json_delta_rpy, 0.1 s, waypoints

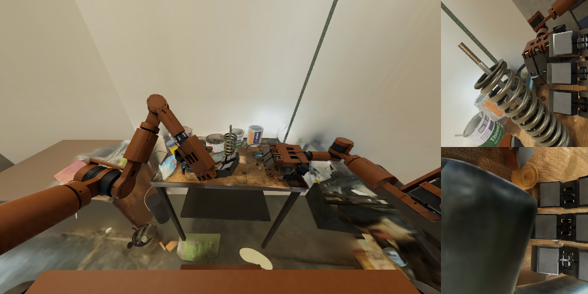R 539 -303 16, 2 -4 -100, -79 -62 1, 31, tips -134 -55 129, -132 -93 127, -107 -118 124, -85 -144 112. L 530 21 195, 89 -46 0, -46 -89 0, 60, tips -135 57 130, -153 124 129, -129 152 128, -102 175 117. Base. Head 0 36. Camera 82 1 547, 81 0 -59, 0 -100 0

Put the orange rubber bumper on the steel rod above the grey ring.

{"right": {"position": {"x": 1.5, "y": -0.9, "z": -2.6}, "rotation": {"roll": 0.2, "pitch": 0.0, "yaw": 0.3}, "grip": 0.21, "index": {"index_x": -0.3, "index_y": 0.3, "index_z": -2.4}, "middle": {"middle_x": 6.2, "middle_y": 5.9, "middle_z": -3.0}, "ring": {"ring_x": 5.8, "ring_y": 5.9, "ring_z": -2.9}}, "left": {"position": {"x": 1.0, "y": 0.0, "z": -0.7}, "rotation": {"roll": -0.2, "pitch": 0.0, "yaw": -0.2}, "grip": 0.48, "thumb": {"thumb_x": -0.1, "thumb_y": 0.5, "thumb_z": -0.5}, "middle": {"middle_x": -0.1, "middle_y": 0.1, "middle_z": 0.0}}, "base": {"forward": -0.1, "left": 0.0, "turn_left": 0.0}, "head": {"pan": 0.0, "tilt": -0.3}}
